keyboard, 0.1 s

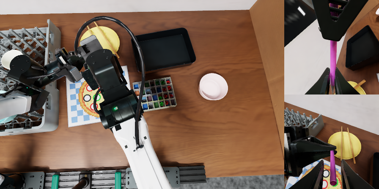R -140 460 239, -48 48 73, 84 0 55, 23. L -170 501 280, 87 -2 50, 33 78 -54, 6. Camera 699, 2 96 27, 100 -2 0

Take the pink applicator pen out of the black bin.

R> x2 L> x6
